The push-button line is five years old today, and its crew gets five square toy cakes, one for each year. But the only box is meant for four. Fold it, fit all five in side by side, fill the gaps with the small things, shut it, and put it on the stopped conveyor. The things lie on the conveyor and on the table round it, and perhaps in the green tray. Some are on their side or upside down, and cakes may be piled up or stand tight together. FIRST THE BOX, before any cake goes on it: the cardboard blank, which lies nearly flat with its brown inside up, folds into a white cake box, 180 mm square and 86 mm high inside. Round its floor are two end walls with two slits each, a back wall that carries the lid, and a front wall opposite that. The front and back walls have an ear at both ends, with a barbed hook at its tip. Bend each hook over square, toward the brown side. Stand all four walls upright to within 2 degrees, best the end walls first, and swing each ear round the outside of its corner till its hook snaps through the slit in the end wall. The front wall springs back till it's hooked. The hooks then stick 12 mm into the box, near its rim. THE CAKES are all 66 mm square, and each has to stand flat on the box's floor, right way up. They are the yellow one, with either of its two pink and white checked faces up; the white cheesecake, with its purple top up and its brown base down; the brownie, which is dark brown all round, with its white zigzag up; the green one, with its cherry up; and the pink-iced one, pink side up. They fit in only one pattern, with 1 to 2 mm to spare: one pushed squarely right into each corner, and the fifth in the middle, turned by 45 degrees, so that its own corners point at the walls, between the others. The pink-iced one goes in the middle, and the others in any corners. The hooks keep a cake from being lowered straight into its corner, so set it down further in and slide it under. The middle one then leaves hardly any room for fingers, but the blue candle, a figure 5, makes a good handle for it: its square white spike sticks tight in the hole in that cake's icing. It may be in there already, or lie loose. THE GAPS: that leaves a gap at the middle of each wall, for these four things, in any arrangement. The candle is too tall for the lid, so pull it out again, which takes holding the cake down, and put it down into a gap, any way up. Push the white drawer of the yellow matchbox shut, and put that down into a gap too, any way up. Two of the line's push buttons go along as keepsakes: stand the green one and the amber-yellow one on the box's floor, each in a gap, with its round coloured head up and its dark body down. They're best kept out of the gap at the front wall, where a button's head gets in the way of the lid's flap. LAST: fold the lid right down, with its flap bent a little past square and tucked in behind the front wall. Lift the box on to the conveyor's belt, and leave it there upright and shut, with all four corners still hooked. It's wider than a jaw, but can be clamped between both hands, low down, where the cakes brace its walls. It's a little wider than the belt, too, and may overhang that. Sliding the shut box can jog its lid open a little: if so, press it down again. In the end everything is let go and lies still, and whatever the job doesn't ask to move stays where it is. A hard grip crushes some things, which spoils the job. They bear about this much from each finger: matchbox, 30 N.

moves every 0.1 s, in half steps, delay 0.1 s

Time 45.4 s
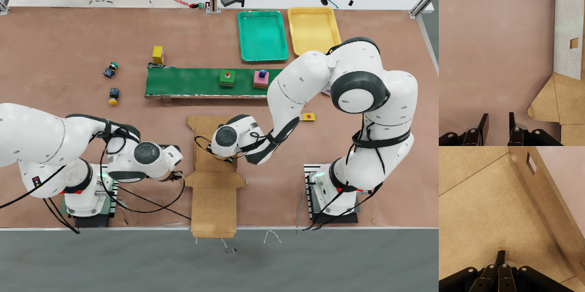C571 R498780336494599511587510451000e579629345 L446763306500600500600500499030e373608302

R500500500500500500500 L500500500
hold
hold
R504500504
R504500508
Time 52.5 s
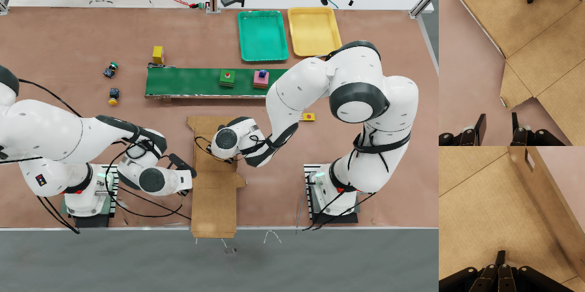C571 R498779336494599513586512450000e577628339 L456764302507598519576506436037e381609305

R502516500 L514498504522544501500
R502516500 L516502503522544503500
R502516500 L516504501522544505500
R502516500 L516506497522546505500
R502516500 L518508495522546507500
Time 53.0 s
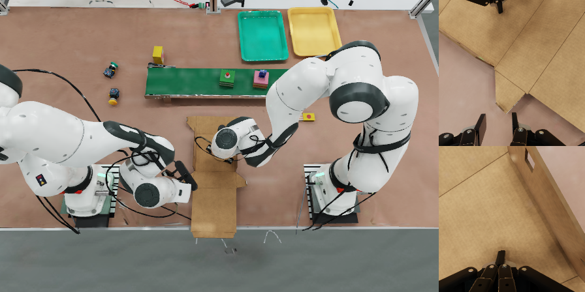C571 R498779336494599513586512450000e577628339 L458763302512595529554518418037e383610305

R502516500 L516508495522548509500
R502516500 L518506493524548509500
R502516500 L518506493524550509500
R502516500 L518504491524550509500
R502516500 L518504491524550511500
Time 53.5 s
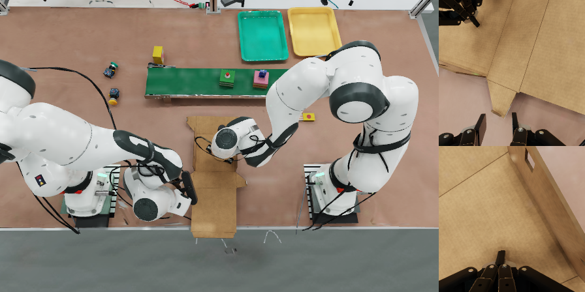C571 R498779336494599513586512450000e577628339 L460764301516591538527533410037e387611307

R502516500 L518504493526548511500
R502516500 L520504493526548511500
R502516500 L516504495518536507500
R502516500 L514504496510522502500
R502516500 L512504500506512500500
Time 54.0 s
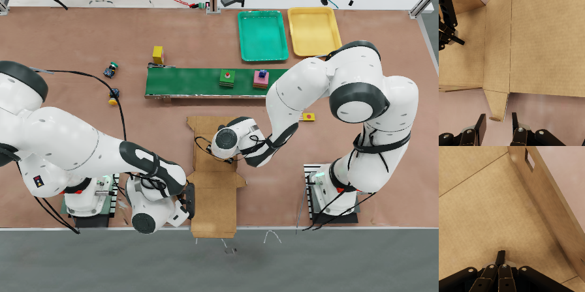C571 R498779336494599513586512450000e577628339 L462764299519587545502545411037e390612307

R502516500 L510502504504508498500
R502516500 L510502502504506498500
R502516500 L508502502502506496500
R502516500 L506502502
R502516500 L504502500
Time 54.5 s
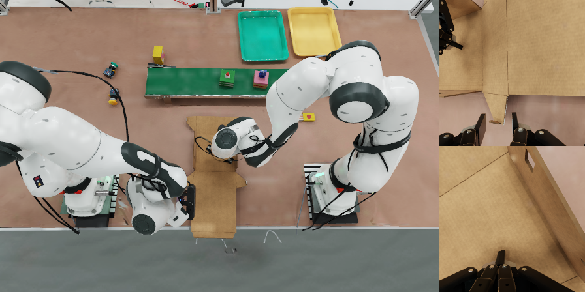C571 R498779336494599513586512450000e577628339 L463764300520587546498547412037e391613308

R502516500
R502516500
R502516500
R502516500
R502516500
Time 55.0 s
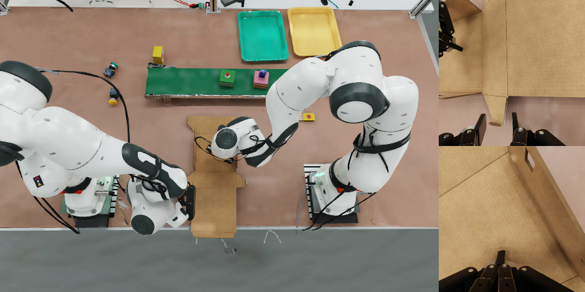C571 R498779336494599513586512450000e577628339 L463765300521586546499547412037e392613308

R502516500
R502516500 L504512506
R502516500 L506526512
R502516500 L507538518
R502516500 L507548520
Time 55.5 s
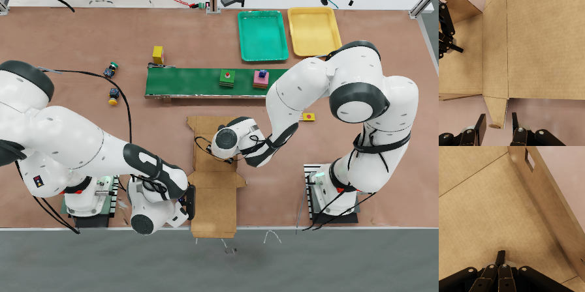C571 R498779336494599513586512450000e577628339 L464766301523586546499547412037e394614310

R502516500 L509552520
R502516500 L509552520
R502516500 L508538514
R502516500 L506522508
R502516500 L504508502
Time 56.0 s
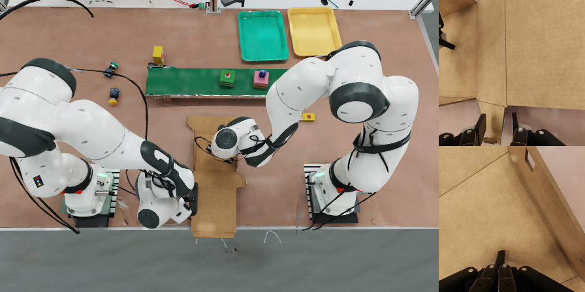C571 R498779336494599513586512450000e577628339 L465774304521587545499546411037e402618315

R502516500
R502516500 L502496504
R502516500 L500494504
R502516500 L500496504
R502516500 L500496502
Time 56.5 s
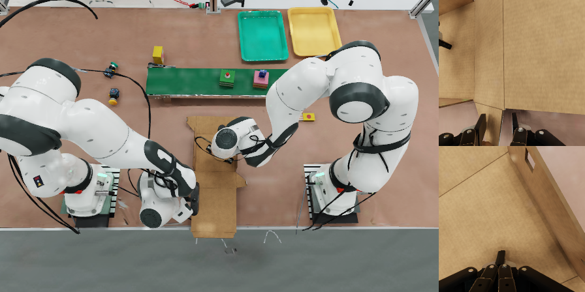C571 R498779336494599513586512450000e577628339 L465775304521587545500546411037e403619316

R502516500 L500492508
R502516500 L499488516
R502516500 L499478520
R502516500 L499470522
R502516500 L501460526
R502516500 L499452526
R502516500 L495452530500502502495
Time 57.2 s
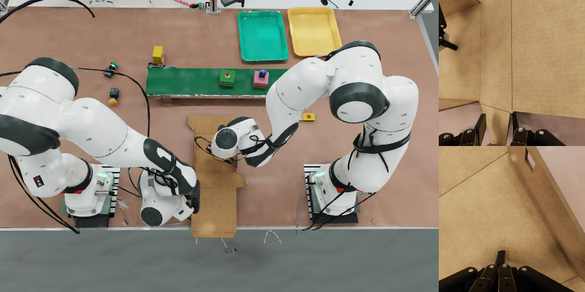C571 R498779336494599513586512450000e577628339 L467773306522586546501547412037e402618316

R502516500 L489452534500502502495
R502516500 L489456532502500502486
R502516498496496498500 L491462530504500502490
R502516496494496498500 L491466526504500502491
R502516494494496498500 L493470524
